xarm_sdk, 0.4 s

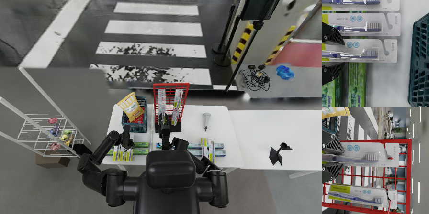R 495 13 424, 99 6 -12, 6 -100 0, 21. L 376 289 65, 9 0 -100, 4 -100 0, 33. Camera -89 33 1429, 54 0 -84, 1 -100 1
right.set_servo_cartesian([495.0, 13.4, 423.6, 180.0, -82.9, 3.6])
right.set_gripper_position(167)
left.set_servo_cartesian([376.0, 288.6, 65.3, 179.8, -5.3, 2.0])
left.set_gripper_position(265)

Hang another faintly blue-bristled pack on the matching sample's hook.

right.set_servo_cartesian([536.6, 14.5, 420.1, 6.3, -88.8, 176.3])
right.set_gripper_position(114)
left.set_servo_cartesian([375.3, 287.9, 64.0, 179.8, -5.2, 2.0])
left.set_gripper_position(103)
